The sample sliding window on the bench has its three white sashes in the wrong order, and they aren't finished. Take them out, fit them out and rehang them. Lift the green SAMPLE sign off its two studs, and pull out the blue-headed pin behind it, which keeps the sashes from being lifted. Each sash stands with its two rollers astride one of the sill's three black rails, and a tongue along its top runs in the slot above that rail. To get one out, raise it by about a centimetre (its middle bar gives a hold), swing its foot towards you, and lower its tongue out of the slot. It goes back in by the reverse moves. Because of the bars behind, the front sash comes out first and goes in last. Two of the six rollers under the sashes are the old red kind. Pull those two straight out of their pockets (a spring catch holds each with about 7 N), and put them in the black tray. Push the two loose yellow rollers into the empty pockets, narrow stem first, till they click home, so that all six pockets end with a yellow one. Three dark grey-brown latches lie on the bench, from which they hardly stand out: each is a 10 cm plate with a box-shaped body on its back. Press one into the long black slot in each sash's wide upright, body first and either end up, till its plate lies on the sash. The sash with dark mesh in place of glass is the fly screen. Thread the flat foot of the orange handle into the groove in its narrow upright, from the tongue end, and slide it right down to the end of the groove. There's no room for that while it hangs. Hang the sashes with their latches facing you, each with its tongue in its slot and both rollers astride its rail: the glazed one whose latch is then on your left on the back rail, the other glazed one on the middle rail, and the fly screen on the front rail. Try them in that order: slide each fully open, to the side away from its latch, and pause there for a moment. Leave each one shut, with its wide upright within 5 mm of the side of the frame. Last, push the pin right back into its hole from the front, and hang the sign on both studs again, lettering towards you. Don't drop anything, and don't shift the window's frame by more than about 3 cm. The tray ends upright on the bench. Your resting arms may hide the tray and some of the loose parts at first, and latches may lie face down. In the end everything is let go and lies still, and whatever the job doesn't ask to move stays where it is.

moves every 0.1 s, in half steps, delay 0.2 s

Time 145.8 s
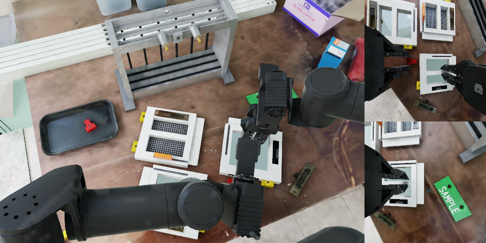C563 R550693333499600499598501482016e621603296 L529687297505594533599501484029e443615262

L429474532502480501490
L456480520503488499490e469456501
L456484520501488498490e470448504
L438484525501486503490
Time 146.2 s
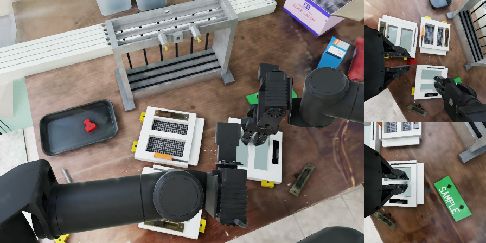C563 R550693333499600500598501482016e621603296 L519678302502594534600500494029e435608261

L424482532501482503490
L453486521502488501490
L455484522503486499490e475460493
L444484523501484498490e469452491
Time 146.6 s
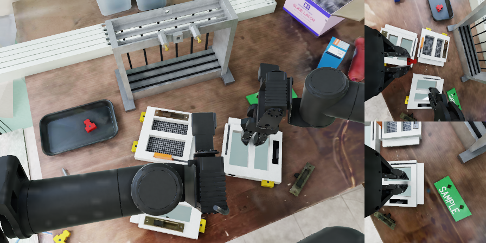C563 R550693333499600500598501482016e621603296 L507676306498594534600501504029e428601259

L424482534501482503490
L448488523502488501490
L451490522502488501490
L443488525502484501490e476468485
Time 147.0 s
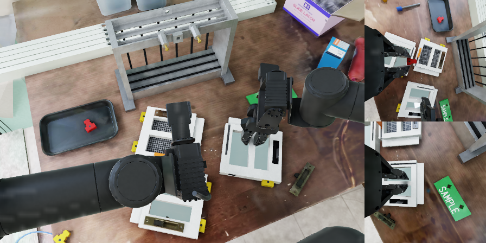C563 R550693333499600500598501482016e621603296 L497674310495594533599500514029e422595257

L429486532502480501490e472464483
L448490523502488501490
L449494521500488500490
L441496524500484500490
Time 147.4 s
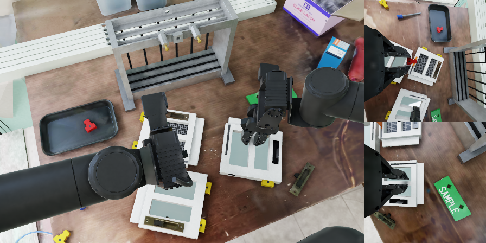C563 R550693333499600500598501482016e621603296 L486672314491594533597500524029e418591254

L424494532502480501490
L451494522503486499490e487478490
L451496522503486499490e489478491
L438500525500484500490
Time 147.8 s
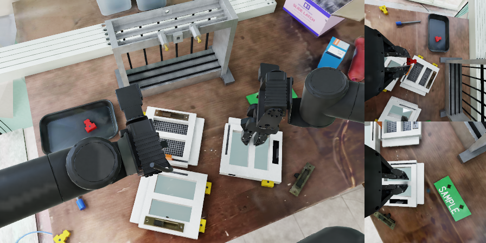C563 R550693333499600500598501482016e621603296 L474672318488594532594500534029e415589251

L425502530499480502490
L452500520502488501490
L452502520502488501490
L439506523500484500490
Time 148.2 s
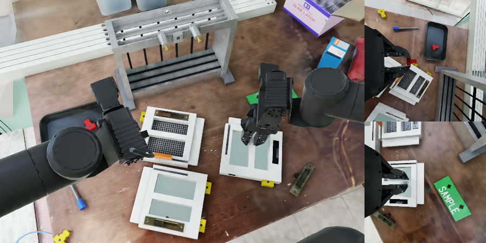C563 R550693333499600500598501482016e621603296 L463672323485594530590500544029e412586248

L426508528500480500490
L450504519500488500490
L451508517500488500490
L442512522500484500490
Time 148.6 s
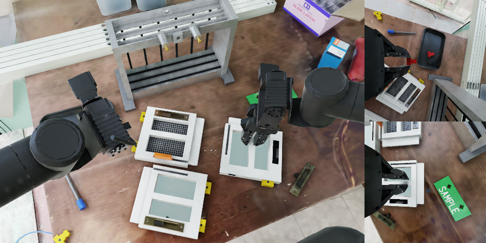C563 R550693333499600500598501482016e621603296 L452674327482594529585500552029e411586247

L427514526500480500490
L451510517500488500490
L451510517500488500490
L443512520500484500490
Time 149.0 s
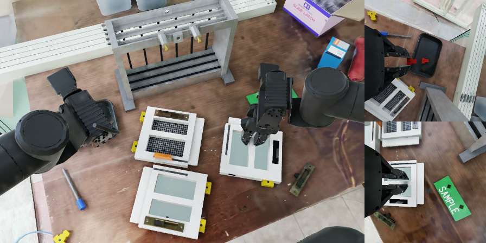C563 R550693333499600500598501482016e621603296 L441676331479594527580500561029e411587246

L432514524502482501490
L457510518500488500490
L463510514500490500490
L467508516500490500490
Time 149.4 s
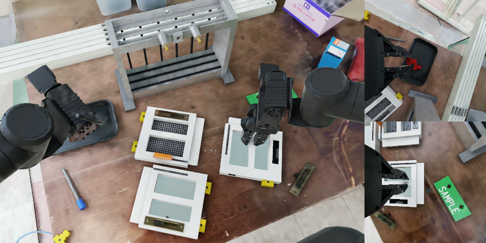C563 R550693333499600500598501482016e621603296 L430678335477594525573500568029e411588247

L466506513500490500490
L475504511500494500490
L481504509500496500490
L485504509500496500490
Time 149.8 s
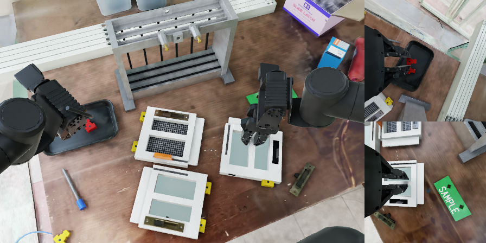C563 R550693333499600500598501482016e621603296 L423680337475594523568500573029e412588248

L488504508
L489504506500496500490
L487502505e502512501
L488502508500496500490
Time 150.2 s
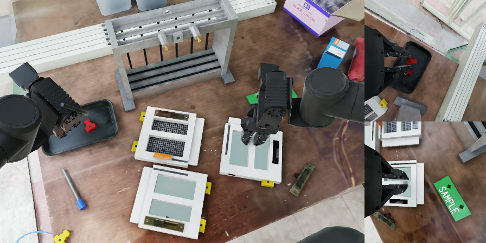C563 R550693333499600500598501482016e621603296 L420681339474594523566500575029e413589249

L492500507
L498498504
L501498503
hold
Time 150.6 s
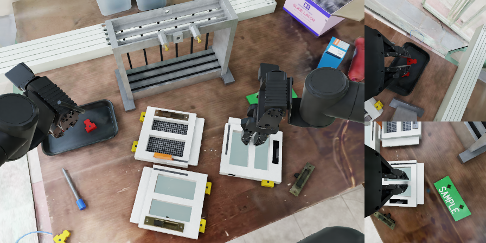C563 R550693333499600500598501482016e621603296 L418681339474594522565501576029e413590249

hold
L503498503
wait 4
L500518500
L500532500
L499536497
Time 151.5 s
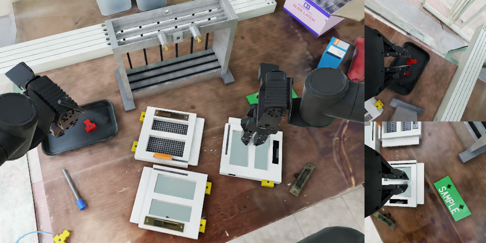C563 R550693333499600500598501482016e621603296 L418681340474594522565500576029e414591249

L499530497
L499524497
L499520497
L496518498
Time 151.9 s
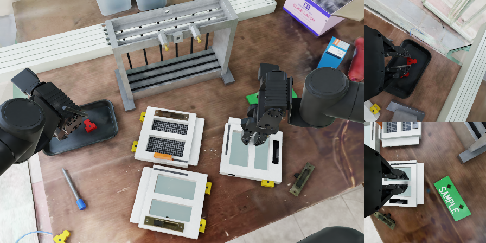C563 R550693333499600500598501482016e621603296 L418687340474594522565500576029e415593250

L496514498
L499514497
L499514497
L498514499
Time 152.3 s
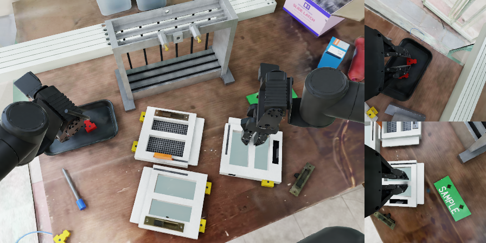C563 R550693333499600500598501482016e621603296 L418690340474594522565500576029e416594251

L498508499
L499504497
hold
hold
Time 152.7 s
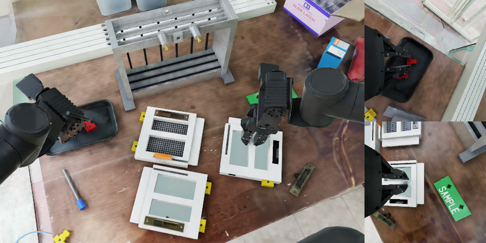C563 R550693333499600500598501482016e621603296 L418692340474594522565500576029e416595251

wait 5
L498500499500500500514
L500500500500500500510
L500500500500500500509
hold
hold
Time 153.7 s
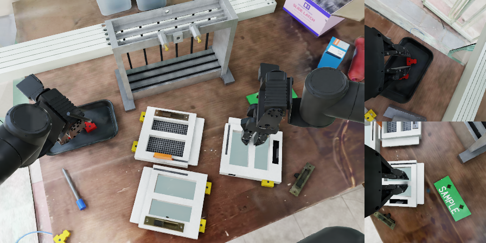C563 R550693333499600500598501482016e621603296 L418692340474594522565500576037e416595251

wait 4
L499454497
L500408496502502501500
L496404479508518497508
L499430453509532495508
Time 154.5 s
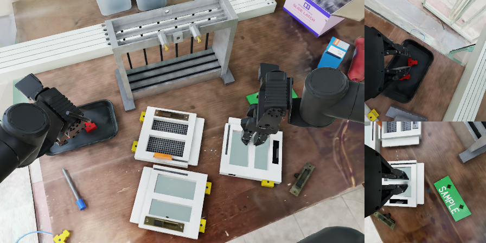C563 R550693333499600500598501482016e621603296 L418688338474594521565501576038e414593248

L491462432508536497506
L497476433510538498500e452490406
L497486429508538497500e460496408
L498486431506538496500
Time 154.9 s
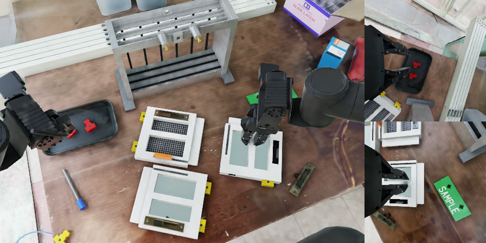C563 R550693333499600500598501482016e621603296 L417675329481593532580496560045e404586234

L495484432508538497500
L494482434508538497500
L494490430505536498500
L495490432505538498500
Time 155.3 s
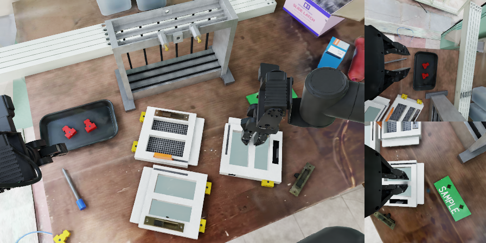C563 R550693333499600500598501482016e621603296 L417673315494591541594491534046e397584216

L496494430504538500500
L498496431504536502500
L502500431504538502500
L502502433502538501500
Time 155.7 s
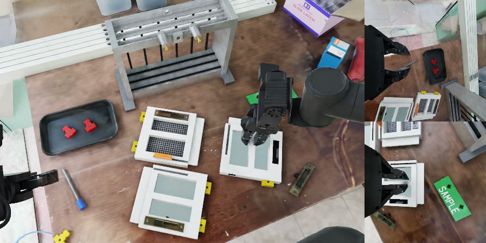C563 R550693333499600500598501482016e621603296 L416672301507590544599490506046e396583201

L504508432500536504500
L506514433499538506500
L510522432497538507500
L510526432494536508500
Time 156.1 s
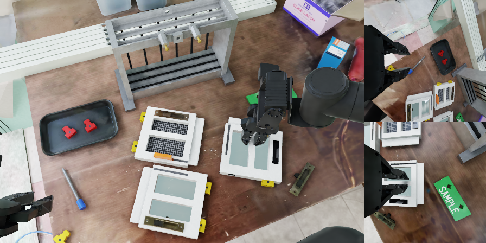C563 R550693333499600500598501482016e621603296 L417673287516589542597492478046e397582189

L515528437494534508500
L511524446495528506500
L511520457496522505500
L506512476498512504500
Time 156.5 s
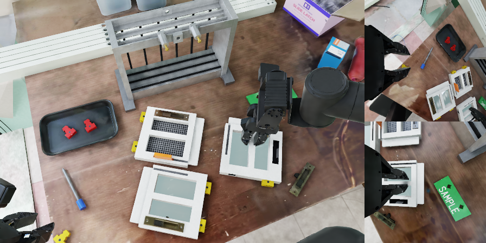C563 R550693333499600500598501482016e621603296 L418678275520592534589497454046e398583181

L506510481499510502500
L505510480499512502500
L503512477497510503500
L504510482497508501500
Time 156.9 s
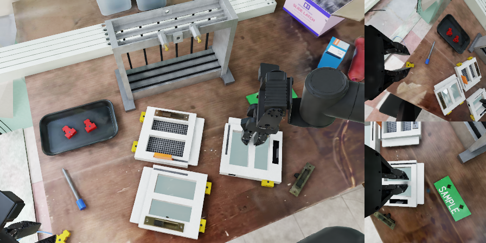C563 R550693333499600500598501482016e621603296 L420681270521593531584499445046e399583178

L505508485499508502500
L503508484499508502500
L505506485499508502500
L502506486499506502500
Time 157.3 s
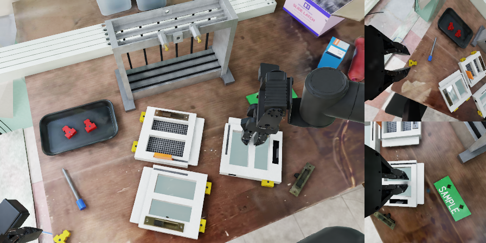C563 R550693333499600500598501482016e621603296 L420682266522593528580500440046e400583176

L502504490
L502502496
hold
hold
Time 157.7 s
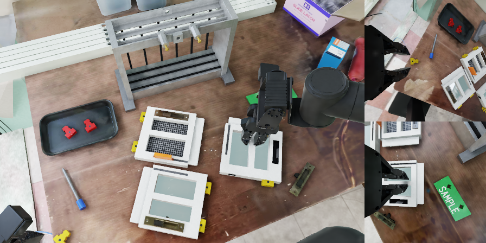C563 R550693333499600500598501482016e621603296 L421683264522594527578500437046e400584175

L503530503500504500500
L507560510498508499500
L506556505496506500500
L503534503
L505522504
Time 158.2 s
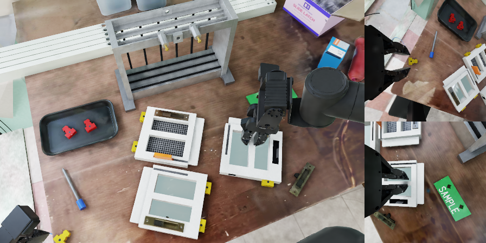C563 R550693333499600500598501482016e621603296 L421690266523594526576500434046e399584179

L504514502500500500460
L503506499500500500460
L500502500500500500463
L500500500500500500472
